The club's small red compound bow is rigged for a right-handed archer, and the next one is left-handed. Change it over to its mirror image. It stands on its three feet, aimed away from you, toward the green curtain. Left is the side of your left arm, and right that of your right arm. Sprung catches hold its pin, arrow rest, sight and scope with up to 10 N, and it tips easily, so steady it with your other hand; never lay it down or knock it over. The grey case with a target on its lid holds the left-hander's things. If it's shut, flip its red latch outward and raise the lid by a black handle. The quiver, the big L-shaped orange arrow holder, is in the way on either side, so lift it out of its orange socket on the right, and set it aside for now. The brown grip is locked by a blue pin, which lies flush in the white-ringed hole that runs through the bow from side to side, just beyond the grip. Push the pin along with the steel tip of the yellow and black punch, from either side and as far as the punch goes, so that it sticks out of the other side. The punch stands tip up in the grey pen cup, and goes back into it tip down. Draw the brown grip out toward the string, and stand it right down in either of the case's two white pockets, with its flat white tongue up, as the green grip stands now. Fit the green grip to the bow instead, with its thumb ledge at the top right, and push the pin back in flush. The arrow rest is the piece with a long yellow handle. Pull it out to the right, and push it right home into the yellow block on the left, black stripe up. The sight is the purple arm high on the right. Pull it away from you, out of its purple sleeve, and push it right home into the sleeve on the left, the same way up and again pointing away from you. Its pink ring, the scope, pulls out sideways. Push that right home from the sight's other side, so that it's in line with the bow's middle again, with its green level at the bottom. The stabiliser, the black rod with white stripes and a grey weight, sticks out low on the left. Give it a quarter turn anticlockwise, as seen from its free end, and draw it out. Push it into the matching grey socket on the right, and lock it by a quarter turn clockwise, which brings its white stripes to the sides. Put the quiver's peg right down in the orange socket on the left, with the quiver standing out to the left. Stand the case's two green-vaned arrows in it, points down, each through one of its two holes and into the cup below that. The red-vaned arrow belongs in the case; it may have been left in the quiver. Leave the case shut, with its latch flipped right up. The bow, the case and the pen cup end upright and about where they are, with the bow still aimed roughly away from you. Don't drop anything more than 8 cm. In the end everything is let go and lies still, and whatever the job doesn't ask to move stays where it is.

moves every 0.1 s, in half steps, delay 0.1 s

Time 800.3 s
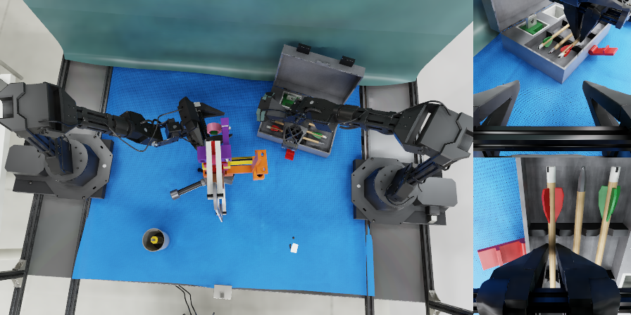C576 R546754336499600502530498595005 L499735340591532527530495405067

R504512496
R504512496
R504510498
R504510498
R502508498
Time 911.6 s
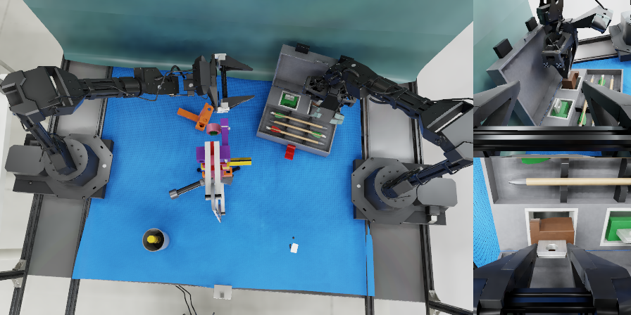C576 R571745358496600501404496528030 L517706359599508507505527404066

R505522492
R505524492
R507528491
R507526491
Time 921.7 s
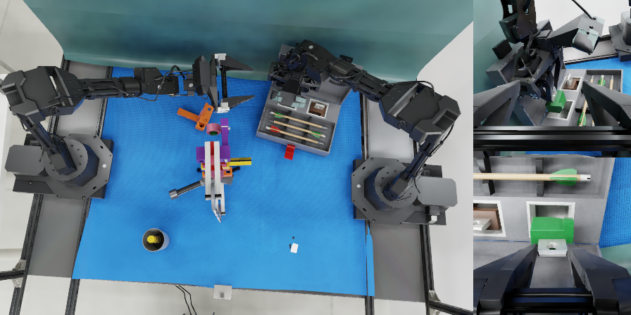C576 R546740366501600497404502527030 L517706359599508507505527404066

R498482504
R498480504
R498486502
R500492502
R500496502
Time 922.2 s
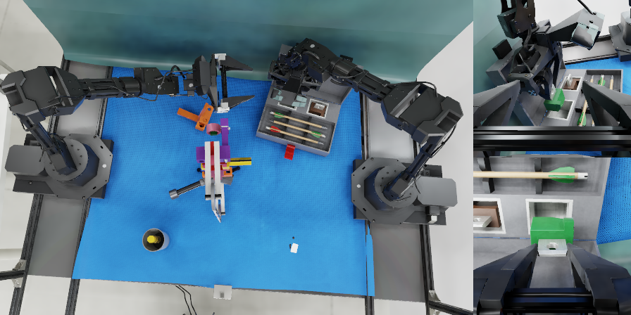C576 R546738366500600499404501527030 L517706359599508507505527404066

hold
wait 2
R497482492 L494494496492506501500
R495464484 L488488495486510501500
R486442477500496506490 L480474495476516502500
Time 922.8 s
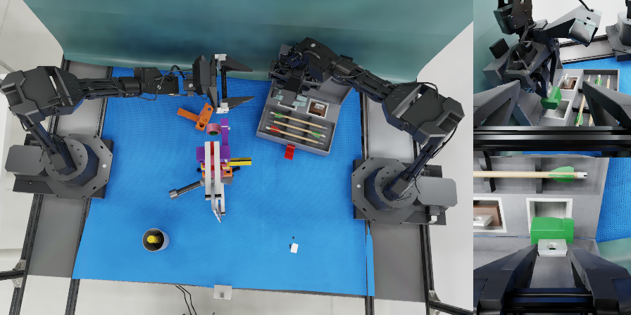C576 R546736366500600499404500527030 L517706358599509505502524403066

R480430471499490508490 L474468496472520502500
R482448477499492508490 L482472497482516499500
R476448480497486512490 L484472497484514499500
R472442480495482516490 L485470493480516499500
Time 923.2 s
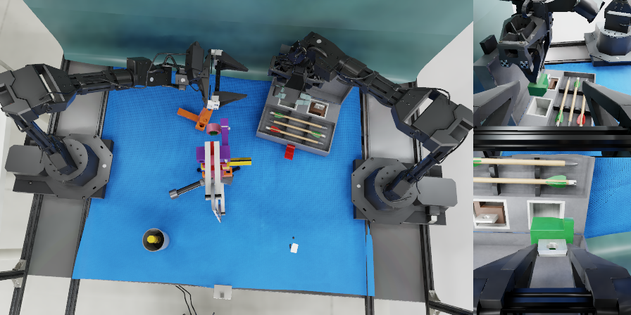C576 R544725362495600499403496524030 L513704357599511493493508401066

R468432480493480521490 L483468493478516500500
R464428479495480520490 L482468497480516501500
R462430477496480522490 L480468495480516501500
R460428475496480522490 L480466495480516499500
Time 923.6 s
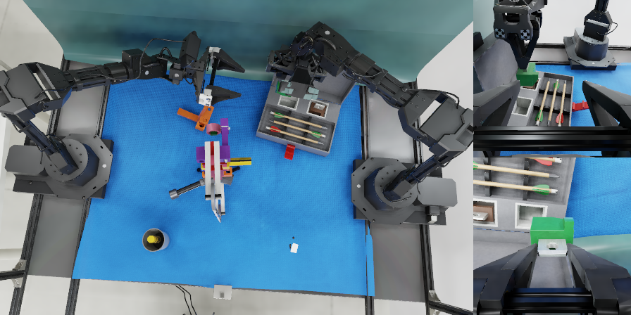C576 R539713360484599496402485513030 L509700355598511482483493402066

R472454480495486516490 L488474499488510499500
R468454478495486516490 L488474499486510499500
R464448475497482518490 L484472497480512501500
R456436471498480522490 L480466497478514500500
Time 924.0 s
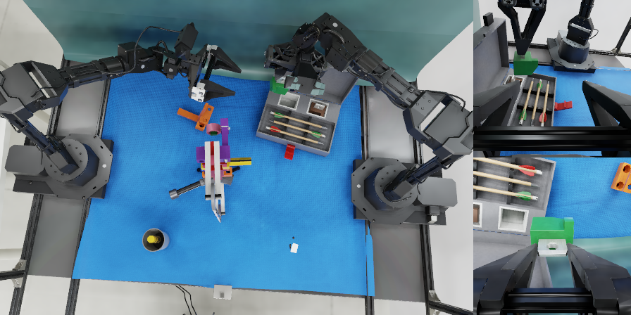C576 R534703356474596492403475505030 L506697354596509473475481405066

R451436465496478524490 L478464496476516500500
R449436464496476526490 L475462494476516500500
R452442467496478524490 L478464496478514500500
R449442466496478526490 L475460494476516500500
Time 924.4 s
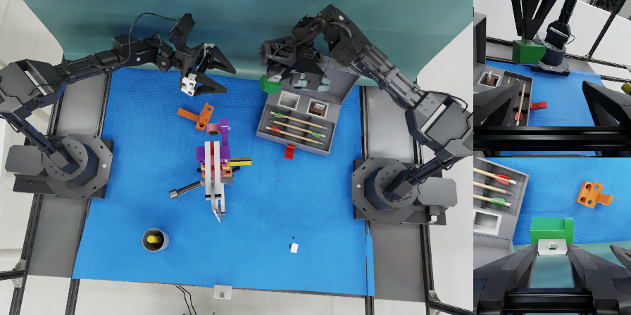C576 R527692352462592487408461493030 L502692352593506463467466412066

R445442466496478528490 L473460492472518502500
R454458469496480524490 L475464494478514500500
R450460470494478527490 L473460490478516500500
R442456470492474531490 L471454486472520502500
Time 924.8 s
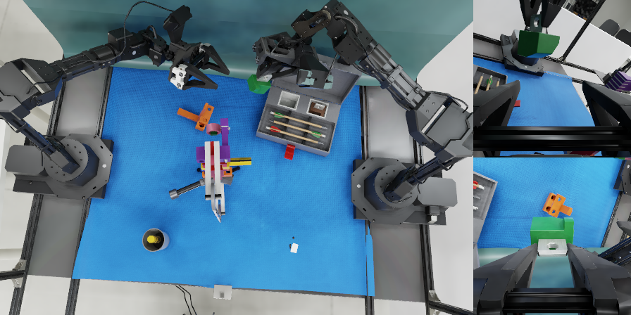C576 R520681347450585482417447482030 L497687350588501453460451423066

R434456471492472533490 L471448482466524502500
R432464471490470533490 L470448480466526502500
R430466471490470533490 L474448476466524502500
R426468471490470533490 L478452476466524502500
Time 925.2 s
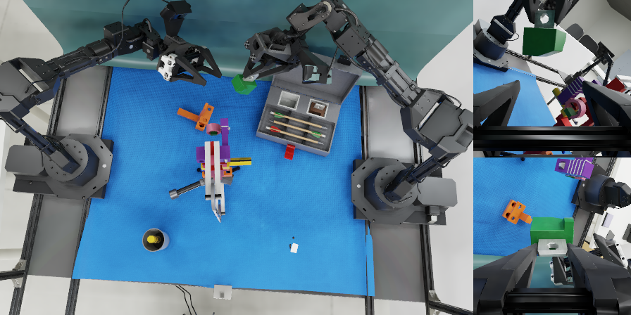C576 R510672342438573471434431470030 L492680346581493441452434442066

R434476475492474529490 L486458479472518502500
R442484478494478523490 L493462480478516502500
R463496487495488512490 L511472479488508499500
R477506494494494504490 L524478474494504496500
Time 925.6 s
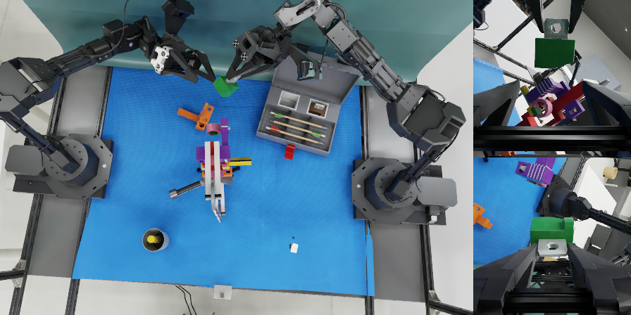C576 R501666338432562460450422463030 L489675342574485435450424460066

R486512497494498500490 L524484478
R488512499 L524486478
R488514501 L523488482
R488514501 L525488482
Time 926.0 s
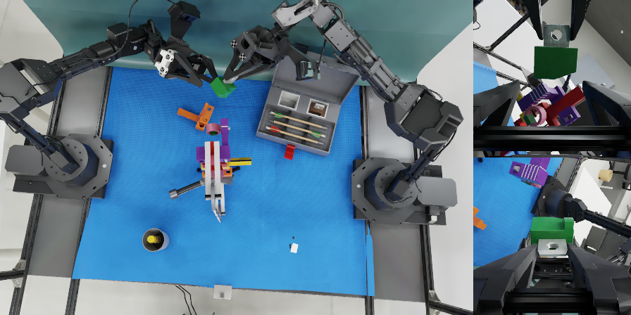C576 R500665337432561459452421463030 L492673339573484434449423462066

R490510499 L523490482
R494506500 L519490487
R496502498 L517490489
L519490489
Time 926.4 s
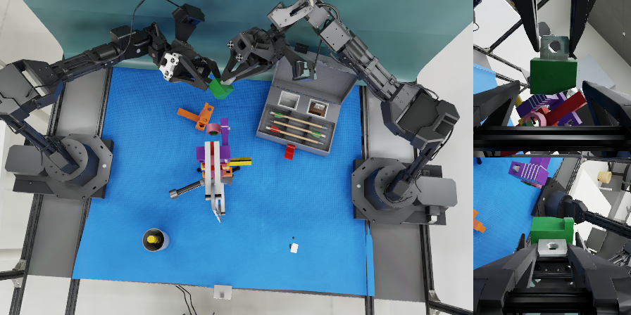C576 R499667338432560458452420464030 L495672336573484434449423462066

L519490487
L517492489
L512494493
L510494497
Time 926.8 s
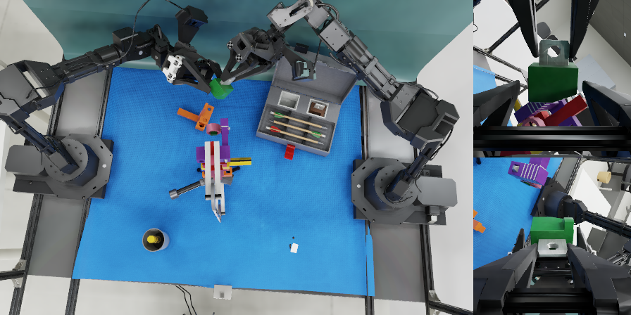C576 R499667337432560458452420464030 L496672335573484434449423462066

L508494499
L508494497
L508496497
L506498498
hold
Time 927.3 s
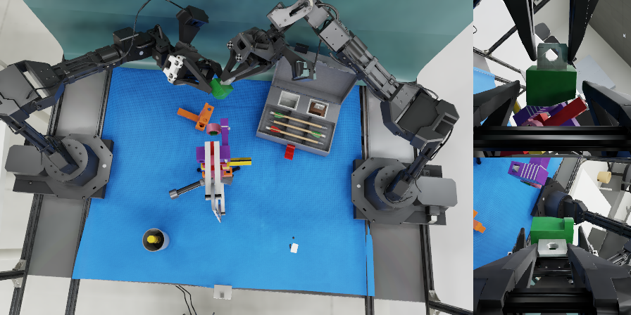C576 R499667338432560458452420464030 L497671334573483434448424462066

hold
L502504502
hold
L502504502
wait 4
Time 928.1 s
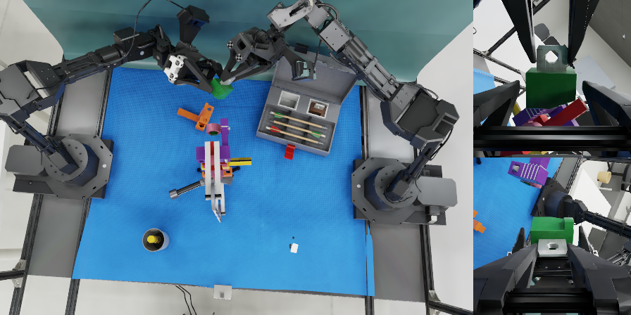C576 R499667338432560458452420464030 L498671334573483434448424462066

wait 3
L498498500502500500500
L498498502504502500500
L498498502504502500460
L496500502502502502460
L498500502500500502460
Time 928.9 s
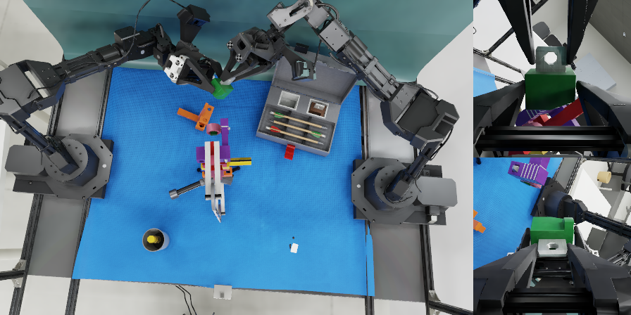C576 R499667337432560458452420464030 L498670334573484433447425461050

L498500502500500500460
L498500502500500500460
L498500502500500502460
hold
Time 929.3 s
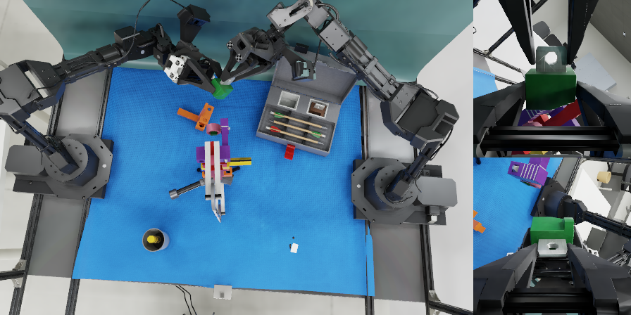C576 R499667337432560458452420464030 L498670334573484433447425461048

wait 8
R502498502500500500521
R502500502500500500521
R500498500500500500518
hold
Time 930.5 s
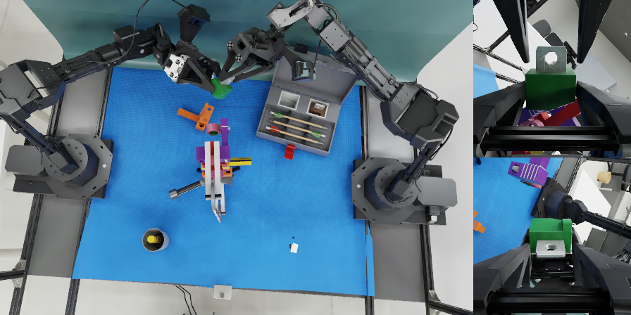C576 R499667337432560458452420464048 L497671335573485433449424461048

L500498496
L502498496
L502498496
R513488509
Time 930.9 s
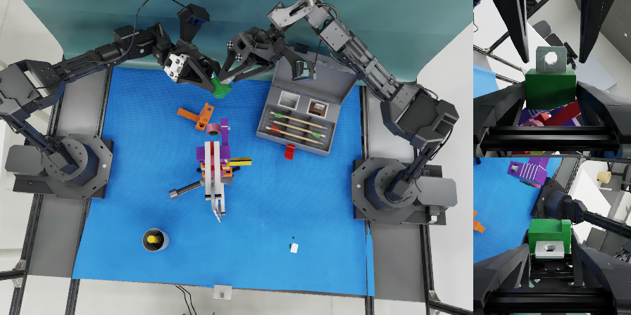C576 R499666337432560458452420464050 L497671335573485433449424461048

R525478516 L500500496
R543470517494506500500
R555466516486512499500
R552476492476520498500 L483508493496496496490
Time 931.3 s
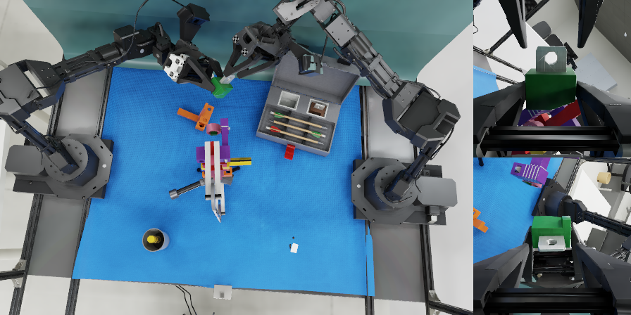C576 R503664339432560457451420466050 L497671335573485433448424461048

R542494471468524498500 L469514490494490494490
R525510454468522498500 L449520482489484493490
R517520453472520498500 L434524477485480491490
R513522455476516498500 L434526479485478493490
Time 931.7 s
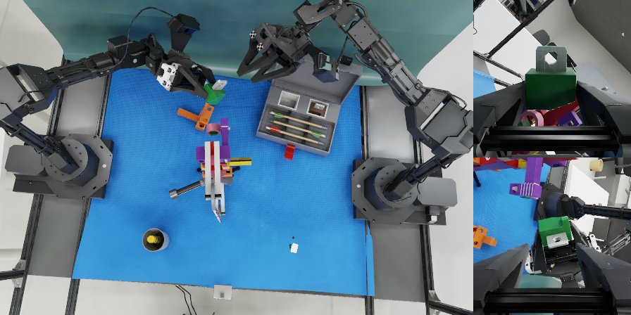C576 R509663335427553457446416488050 L492674332576479439448424461048

R508524451474514498500 L438532476483476493490
R506528447474514498500 L444540470483476493490
R504530450474514498500 L447542466483476493490
R502532448474514498500 L457546455480478497490
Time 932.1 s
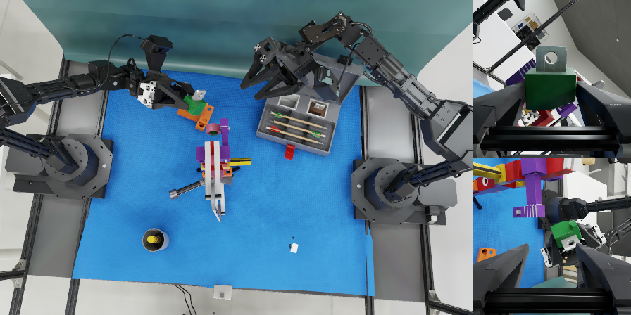C576 R510666328423548457445417505050 L481680329583470453450423460048

R502534448472516498500 L464550444480478499490
R500534450474514498500 L470552444480480501490
R500536450472516498500 L476554440478480506490
R500540448468520498500 L480554439477478508490
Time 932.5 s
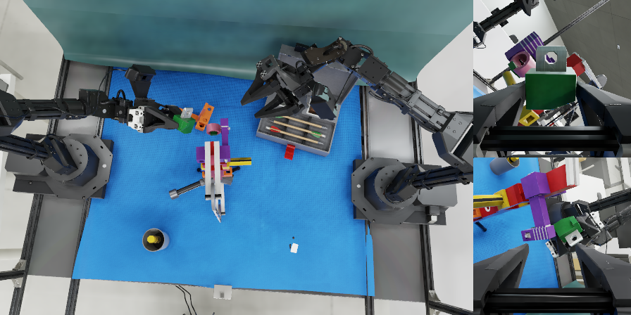C576 R510671320419542458446419523050 L475688320588464470454420462048

R501532460476516498500 L487542453483486509490
R501532462474516496500 L491540455483488511490
R499534460468520496500 L491542459481484513490
R499536460464524497500 L492544442477486518490
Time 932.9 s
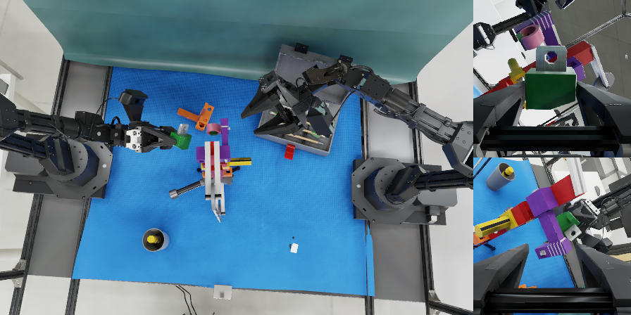C576 R510676314415536461449425542050 L473694313592465485462414466048

R499536462464526497500 L494544440475488520490
R500532470464526495500 L494540448475486520490
R500530474464526495500 L497538452477484520490
R500528478464526495500 L496540450478484524490
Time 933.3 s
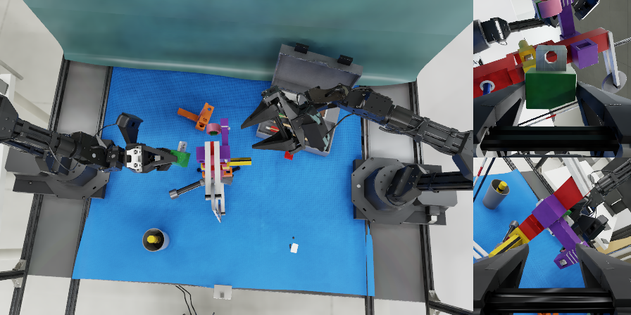C576 R509680308410530468457437565050 L472700304596473499473406477048

R501528480464526495500 L502540450476482524490
R499526482464526495500 L510542443476480524490
R499524482464526495500 L516548439476478526490
R499524484468524494500 L526556440482474523490
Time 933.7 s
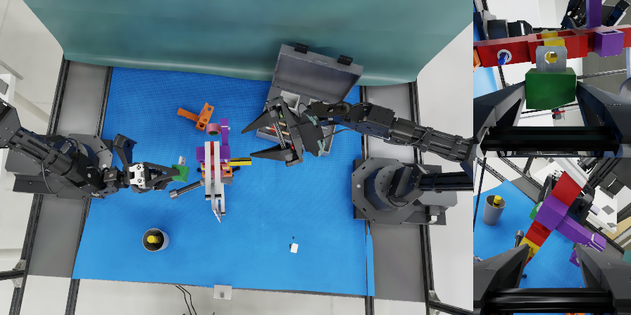C576 R509682306406525478468454583050 L472707296598488515489401490048

R501524484469520494500 L534560441487472519490
R501522488475516494500 L533552455495476512490
R501522488473518494500 L546542467498482506490
R499524488473518494500 L554534476502486502490
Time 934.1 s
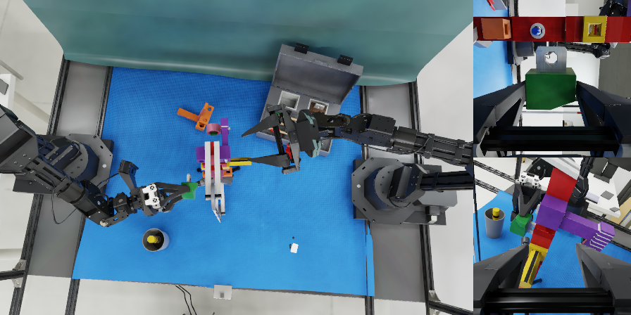C576 R508684304404523486479471593050 L476716287595501531501400499048

R501520486478514496500 L551526482504490502490
R501520488482512495500 L548514495504496500490
R501522490481512493500 L546506499
R501522490483510493500 L542502501
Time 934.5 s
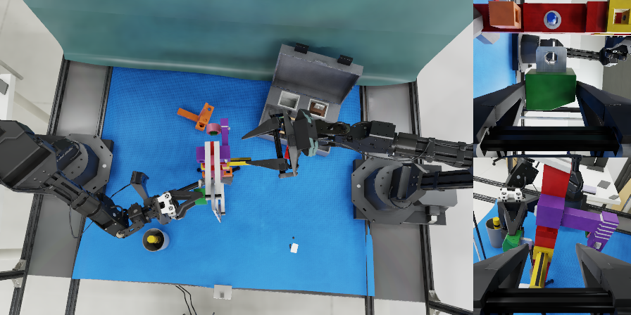C576 R507685303403523492489484598050 L484720285593502537503400499048

R501520490488508495500 L536502501
R503518492492506497500 L530502496504504500490
R503518492494504496500 L526502496
R503518492494502496500 L526502496506504498490
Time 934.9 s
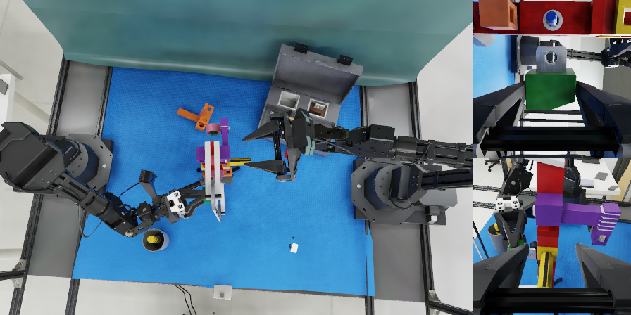C576 R507686303403524496495494600050 L488720286593503537503400500048

R503518490494502494500 L526502498506502498490
R501518492496504494500 L526502500
R501518490496502494500 L524500498
R503516490 L518500497
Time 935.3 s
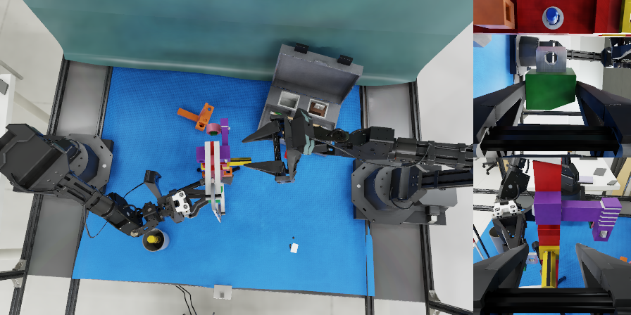C576 R507686302403525498498498600050 L491720286593502538503400499048

R504516494 L512500495
R504516494 L510502497
R504516494 L508502497
R502510494 L508502497
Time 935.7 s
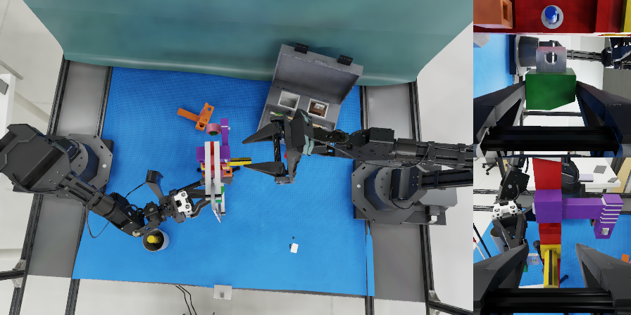C576 R507687302403525498498500600050 L492720286593502538503400499048

R502508496 L508500495
R500504498 L506500498
L504498500
hold
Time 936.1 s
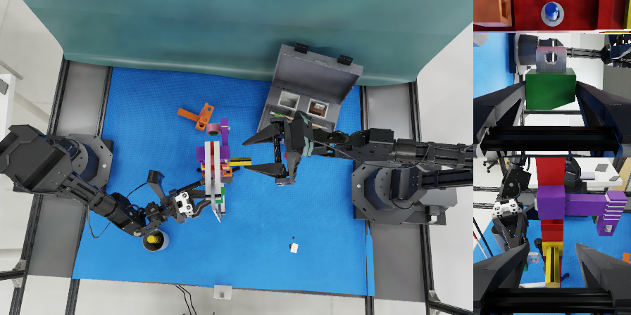C576 R507688301403526498497499600050 L493720286593501536502400497048

hold
hold
hold
R486506499 L500500504498500502490
R472508498 L501500508
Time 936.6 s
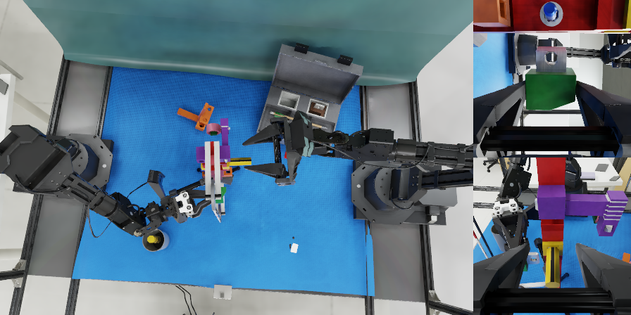C576 R507688301404526498497499600050 L493720286593501536502400497048

R458506499500502502500 L501500508
R454498499 L498496506
R458494499496502506500 L496496506
R464492501496502504500 L496496504
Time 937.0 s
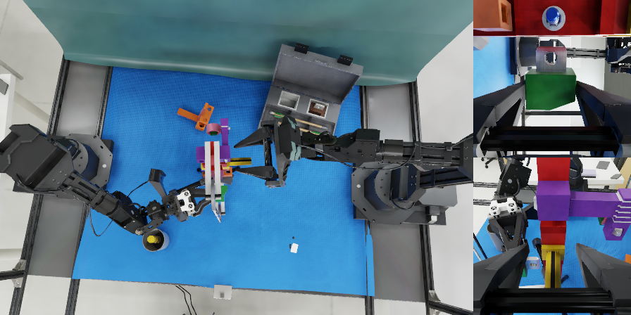C576 R502692301404527498497498600050 L494721287593502536503400497048

R472488502 L494496504
R476486502 L494496506498502500490
R478488502 L494496506
R476486502 L494494506
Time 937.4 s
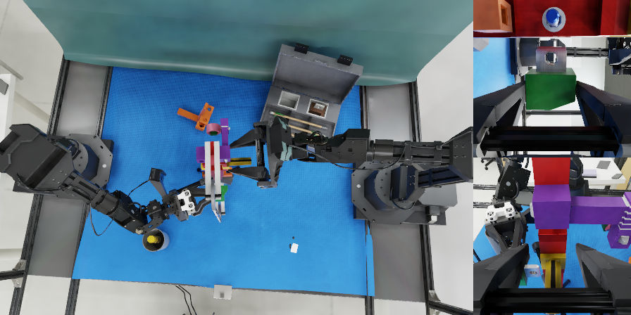C576 R498693301404527498498499600050 L494721287593502536503400497048

R476488500 L496494504
R476488500 L496496504496502500490
R484484501 L496496504
R490482501 L496496504
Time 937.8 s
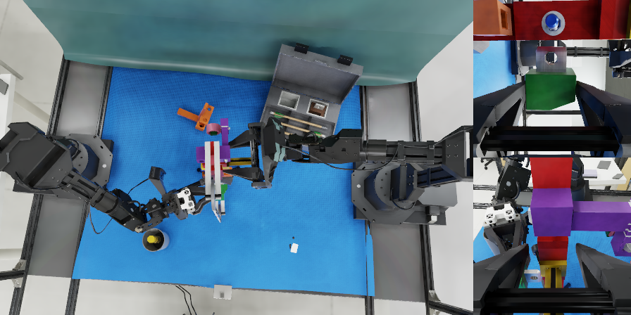C576 R495694300404527498498499600050 L494721288593502535504400497048

R492484503 L498496500
R492482503
R492482503
R494482502
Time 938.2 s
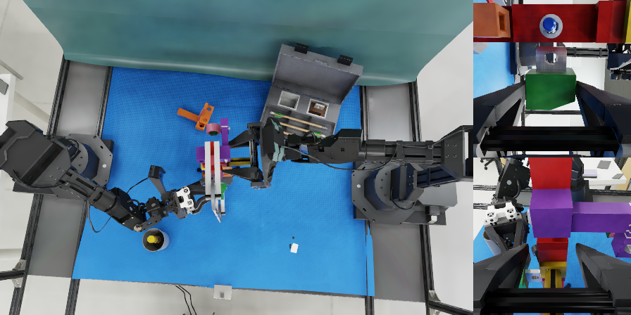C576 R494693300404527498498499600050 L494720288594503535504400498048

R496486500
R496490500
R498494500
hold
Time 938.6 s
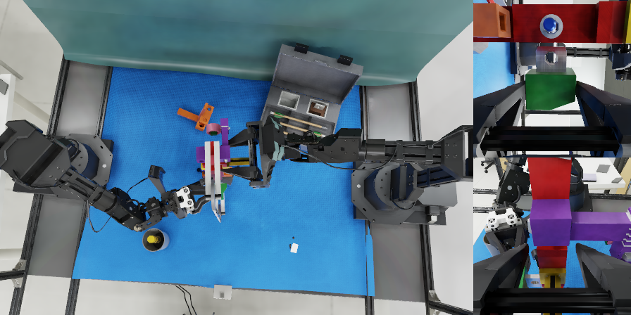C576 R494692301403526498498499600050 L494720288594503535504400498048

hold
hold
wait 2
R502500500500500502460
R500500500500500502460
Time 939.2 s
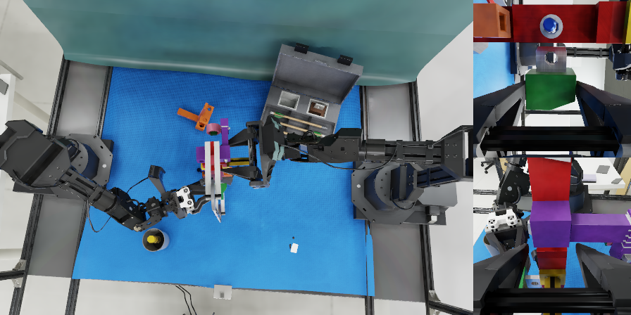C576 R494691301403525498498499600043 L494720288594503535504400498048

R500500500500500500464
R502502500500500500471
R502502500500500500471
R502502500500500500471
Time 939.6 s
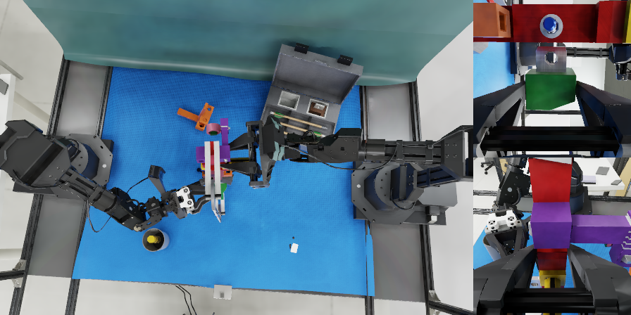C576 R493691301403525498498498600030 L494720288594503535504400498048

hold
hold
hold
hold
hold
